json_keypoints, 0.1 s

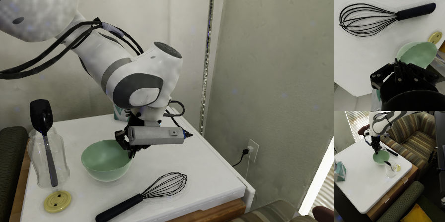R 723 22 73, -3 32 -95, -81 55 21, 6. Camera 328 -347 492, 75 48 -45, 55 -83 4
{"arm": {"points": [727.1, -16.2, 186.6, 733.9, 14.4, 70.1, 712.7, 29.0, 75.6]}}

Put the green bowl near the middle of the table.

{"arm": {"points": [728.9, -16.6, 181.0, 734.9, 14.4, 64.6, 715.7, 27.6, 69.5]}}
